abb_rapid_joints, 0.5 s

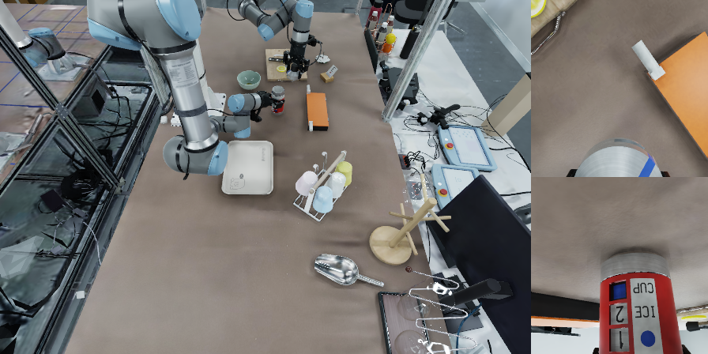R joints 13 -59 76 -7 64 -156, 415 14 85, 62 67 -41, -73 68 1, 68. L joints -41 -134 -94 -86 -124 246, 488 100 170, -6 -13 -99, 79 -61 3, 72. Camera 413 -1138 1000, -3 58 -81, 100 6 0
T_ROB_R: MoveAbsJ [13.0,-58.5,75.8,-6.5,64.3,-156.3], vmax, fine, tool0;
T_ROB_R: g_MoveTo 67.9;
T_ROB_L: MoveAbsJ [-41.3,-133.8,-94.0,-86.4,-124.2,245.7], vmax, fine, tool0;
T_ROB_L: g_MoveTo 71.8;

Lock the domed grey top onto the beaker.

T_ROB_R: MoveAbsJ [13.0,-58.7,75.8,-6.9,64.5,-156.3], vmax, fine, tool0;
T_ROB_R: g_MoveTo 27.9;
T_ROB_L: MoveAbsJ [-34.6,-138.0,-97.5,-84.3,-122.3,230.8], vmax, fine, tool0;
T_ROB_L: g_MoveTo 32.0;
